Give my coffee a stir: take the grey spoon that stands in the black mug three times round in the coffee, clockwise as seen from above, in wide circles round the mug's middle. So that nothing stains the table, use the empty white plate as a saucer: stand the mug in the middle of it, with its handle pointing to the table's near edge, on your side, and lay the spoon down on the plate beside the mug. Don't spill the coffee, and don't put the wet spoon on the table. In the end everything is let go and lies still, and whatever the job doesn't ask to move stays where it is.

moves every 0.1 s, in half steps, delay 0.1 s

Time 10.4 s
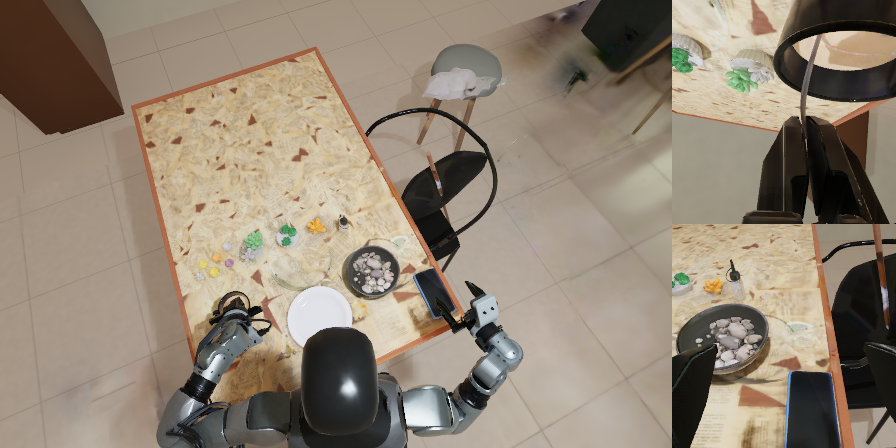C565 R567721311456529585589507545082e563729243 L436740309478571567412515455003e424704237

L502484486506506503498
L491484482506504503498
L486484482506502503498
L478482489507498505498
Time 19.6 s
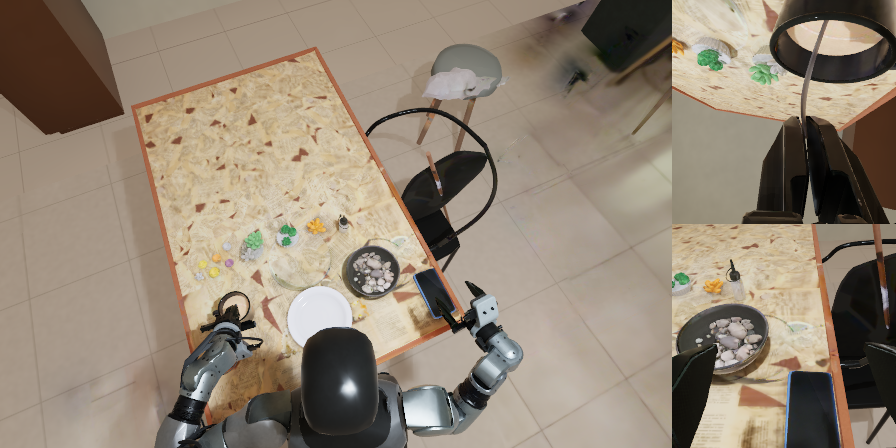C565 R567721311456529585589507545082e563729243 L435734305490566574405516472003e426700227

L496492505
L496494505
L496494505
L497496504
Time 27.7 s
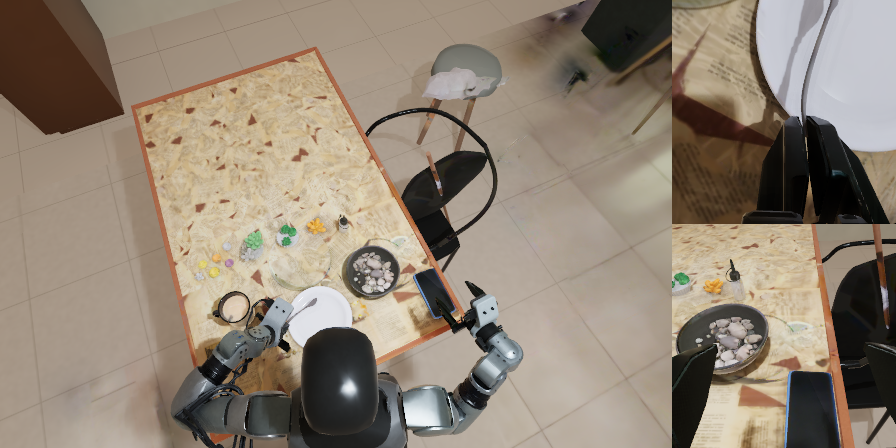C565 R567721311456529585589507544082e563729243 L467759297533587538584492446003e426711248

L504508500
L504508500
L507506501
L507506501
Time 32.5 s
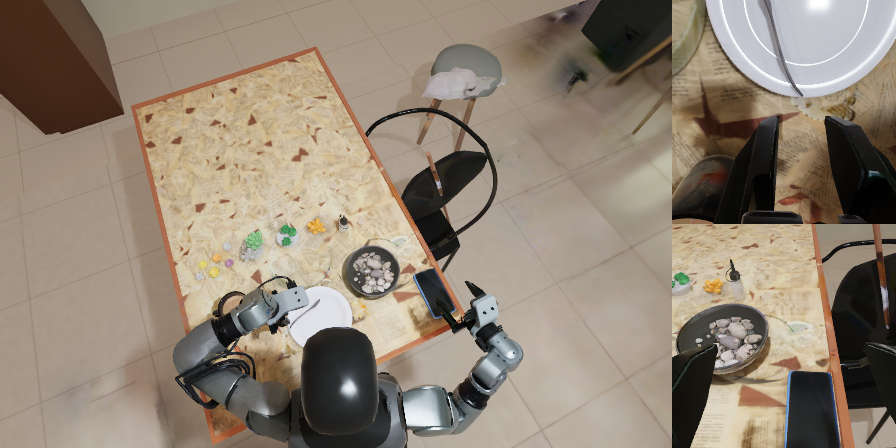C565 R567721311456529585589507544082e563729243 L466745298520598499535492407027e430693272

L487498505493536526500
L487498505494536528500
L486498507498538526500
L484498508500538527500
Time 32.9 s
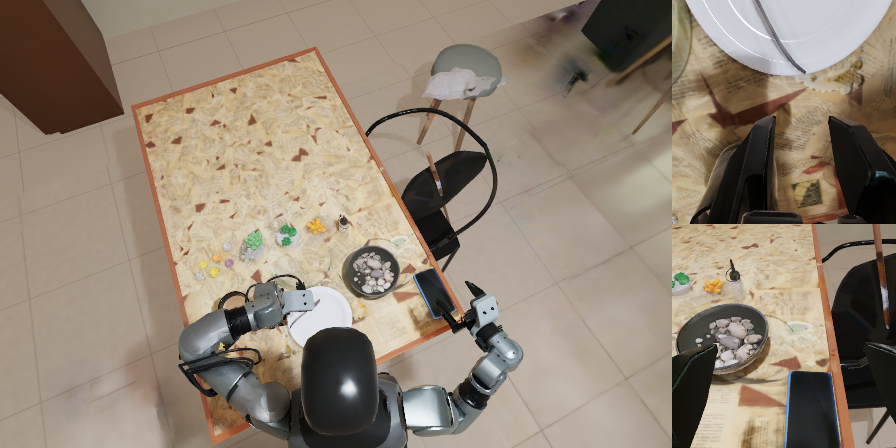C565 R567721311456529585589507544082e563729243 L465744299504600492515492401030e434688277

L484496508501540524500
L487494509503542523500
L485494510506544520505
L485494510505544518505
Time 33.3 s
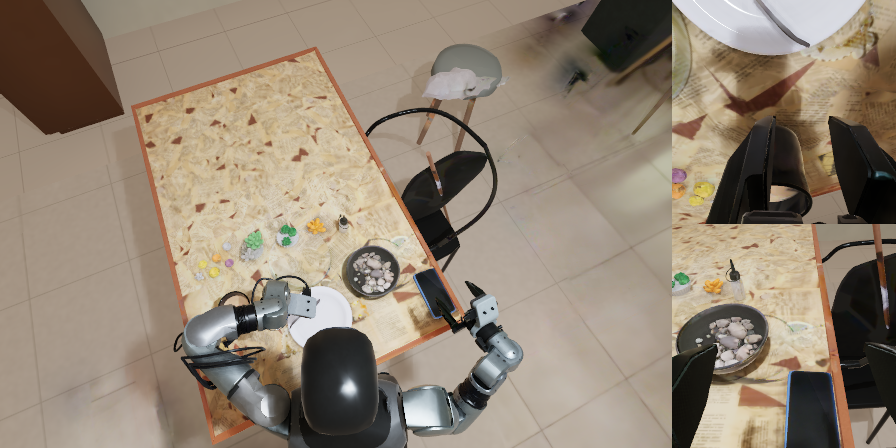C565 R567721311456529585589507544082e563729243 L462744299489599493492492401031e436684279

L483492511506546515500
L484490513506546512500
L484490513507548510500
L484490513506548508500
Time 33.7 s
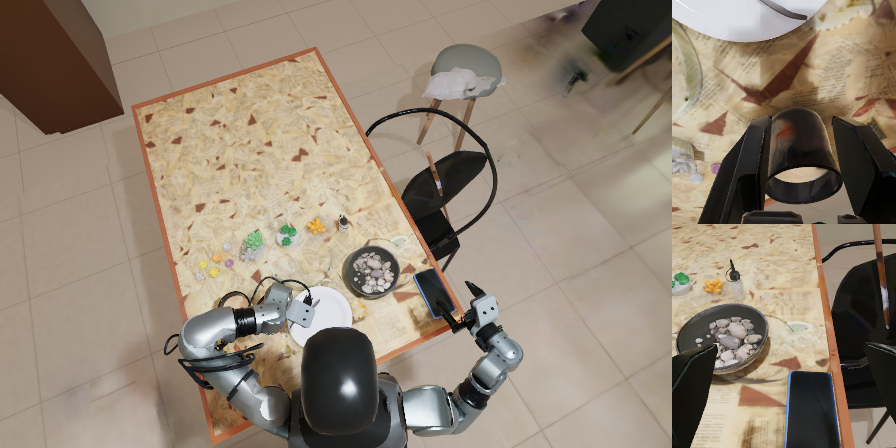C565 R567721311456529585589507544082e563729243 L459743301480598500467493406035e435681277

L481490512505548504500
L481490512504550503500
L481490512503550501500
L480490513502550499500
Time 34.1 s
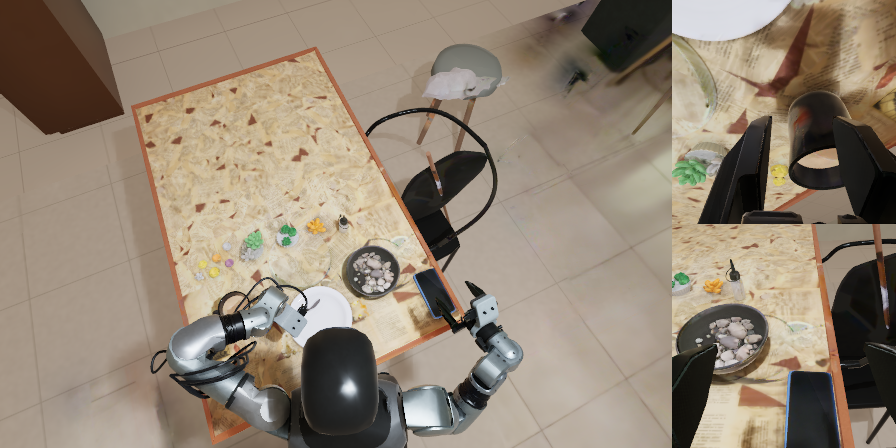C565 R567721311456529585589507544082e563729243 L456741301480598507442494418035e432679271

L480490513500550496500
L479488511499550494500
L479488511496550493500
L479488511495548494500
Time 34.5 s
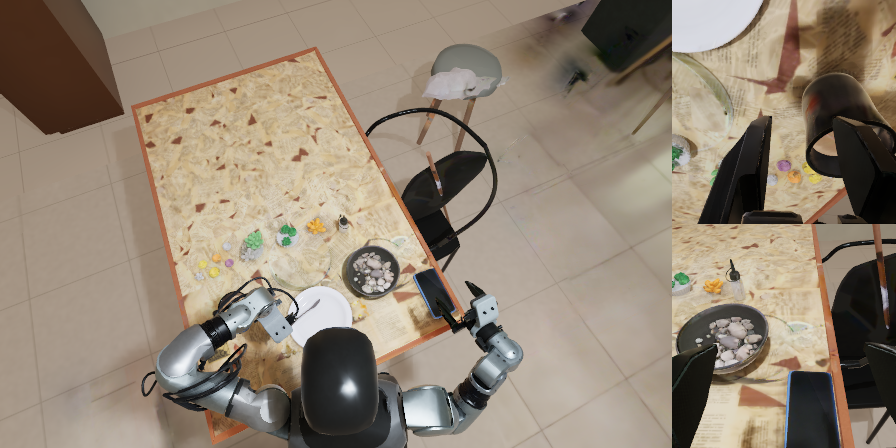C565 R567721311456529585589507544082e563729243 L452740302487599510422496437035e428679265

L485492510496532497500
L485492510496530497500
L485490510496532497500
L485490510496528497500
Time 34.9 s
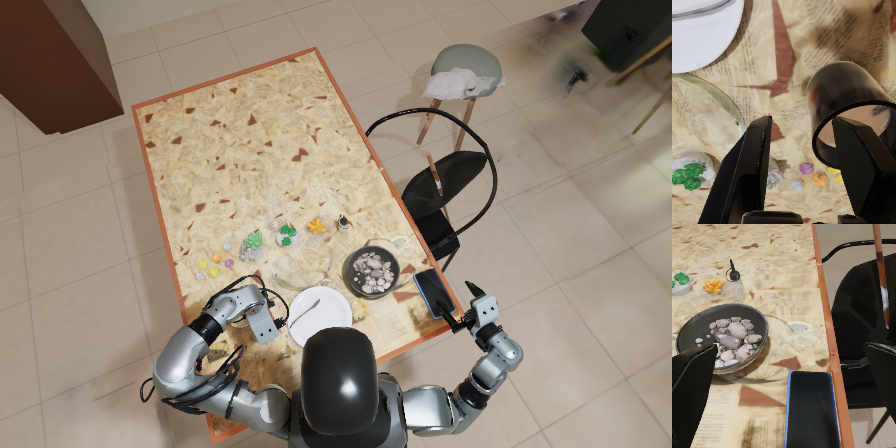C565 R567721311456529585589507544082e563729243 L449740303492599508411496455035e428679263

L485490510496528497500
L485490510498528496500
L485492510496528497500
L488494508496520497500
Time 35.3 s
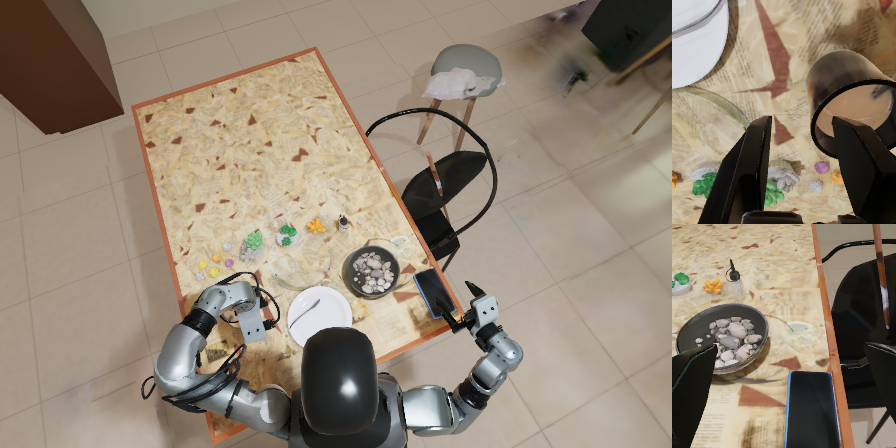C565 R567721311456529585589507544082e563729243 L447739304496600506404498471035e428678264

L490496507496518497500
L490494507499518498500
L488496506497518499500
L490496507497518499500
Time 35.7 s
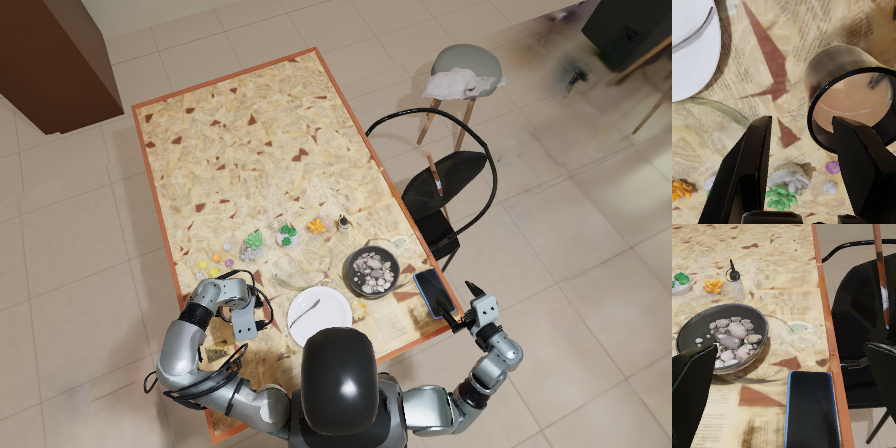C565 R567721311456529585589507544082e563729243 L445739304498600503402499482035e429679266

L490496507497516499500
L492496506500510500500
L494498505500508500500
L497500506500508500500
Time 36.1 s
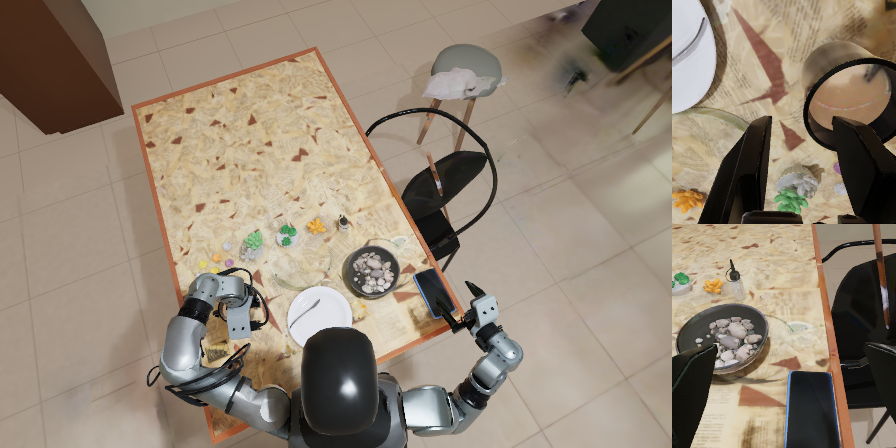C565 R567721311456529585589507544082e563729243 L444739304499600501400499491035e430679268

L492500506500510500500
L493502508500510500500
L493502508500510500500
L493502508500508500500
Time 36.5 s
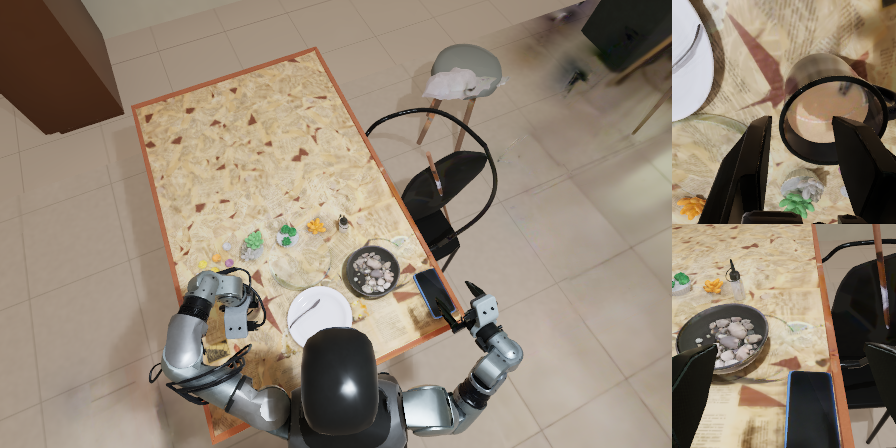C565 R567721311456529585589507544082e563729243 L443740304499600500400499496035e430679269

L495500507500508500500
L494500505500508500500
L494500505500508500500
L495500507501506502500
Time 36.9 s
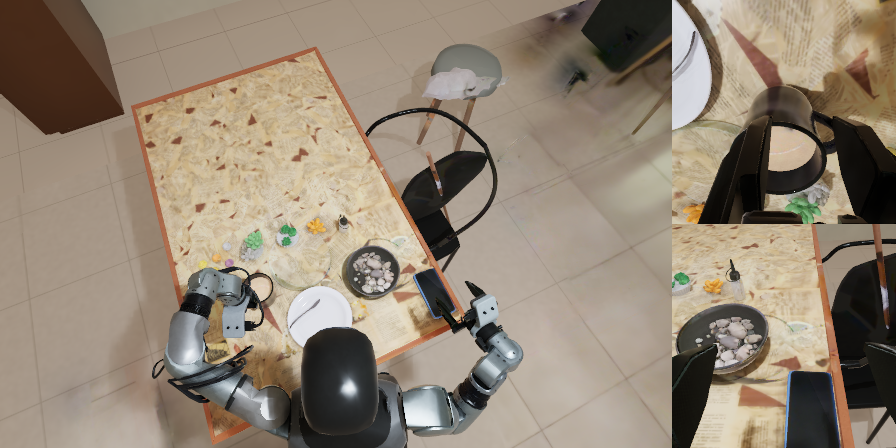C565 R567721311456529585589507544082e563729243 L442741304500600498400500502035e431680271

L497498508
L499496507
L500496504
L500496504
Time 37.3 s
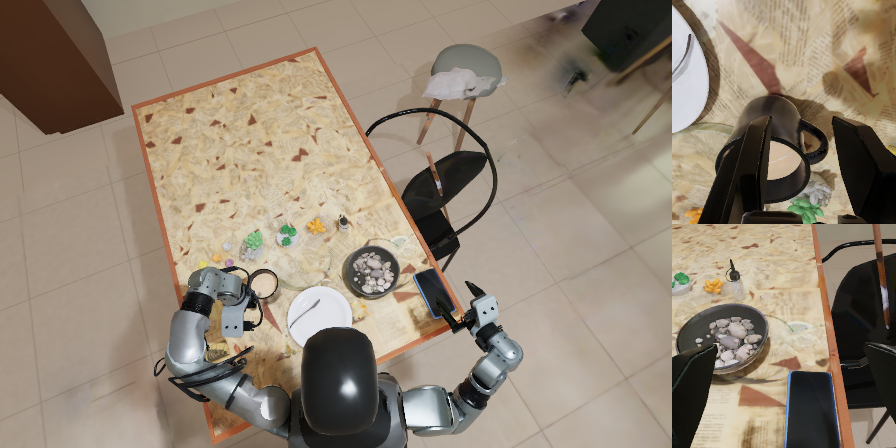C565 R567721311456529585589507544082e563729243 L442741305499600498400499504035e431680271

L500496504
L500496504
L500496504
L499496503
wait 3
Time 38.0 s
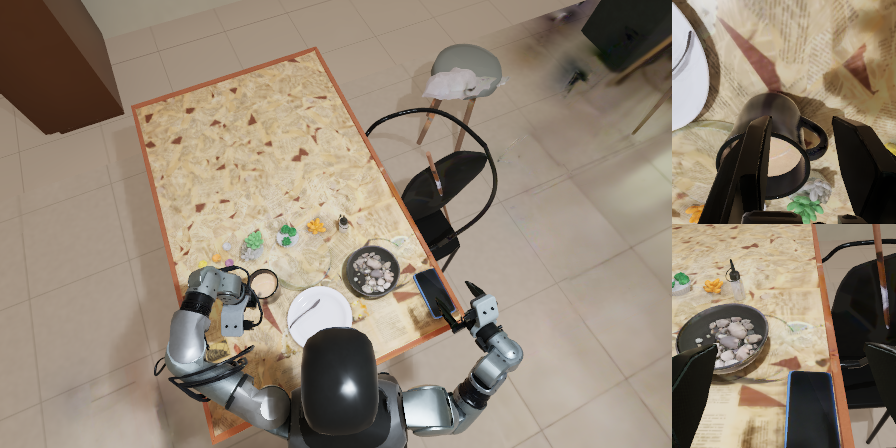C565 R567721311456529585589507544082e563729243 L442741305499600499400499504035e431680271

hold
L509498509502504499500
L519494515504506498500
L524492519506508499500
L526492520506508499500
L523494518504506500500
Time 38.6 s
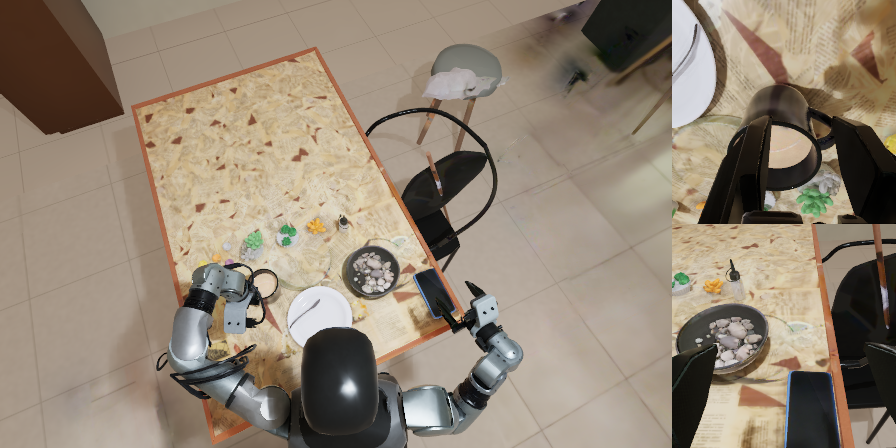C565 R567721311456529585589507544082e563729243 L444740307499600501400499508035e432680273

L524494517504506498500
L527494517505506497500
L529494521505508497500
L532492522507508496500
